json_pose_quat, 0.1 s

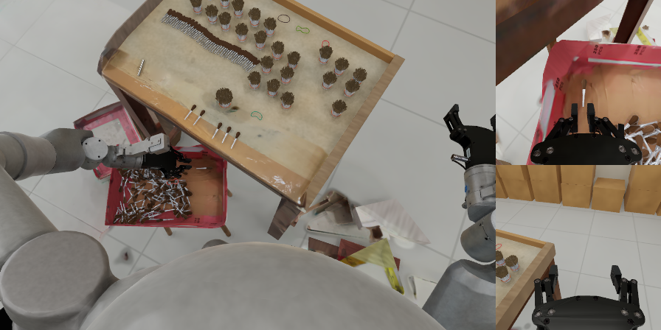R 568 -231 199, 95 15 -27, 16 -99 1, 69. L 325 335 -137, 43 -69 -58, -85 -52 -1, 12. Camera 114 41 791, 29 13 -95, 42 -91 0
{"right": {"position": [0.568, -0.231, 0.199], "rotation": [0.046, -0.794, -0.066, -0.603], "gripper": 0.069}, "left": {"position": [0.325, 0.335, -0.137], "rotation": [0.222, 0.774, -0.434, 0.403], "gripper": 0.012}}

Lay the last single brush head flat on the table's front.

{"left": {"position": [0.332, 0.318, -0.145], "rotation": [0.224, 0.775, -0.430, 0.407]}}
